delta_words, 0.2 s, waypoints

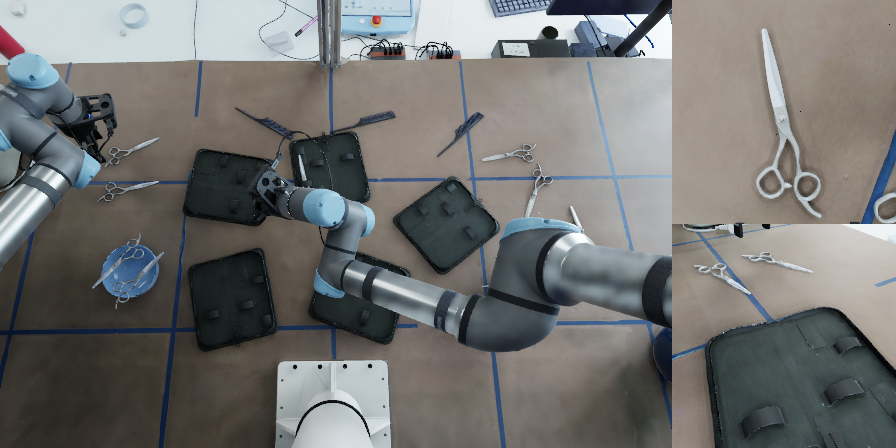R -205 994 378, -63 70 34, 48 0 88, 0. L -629 983 513, -9 99 -3, 29 -1 -96, 72. Camera 1041, 1 96 29, 100 -1 0

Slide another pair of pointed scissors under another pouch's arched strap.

R right 0 tipaway 0 close 1 L right 3 down 13 away 3 tipaway 0 open 1
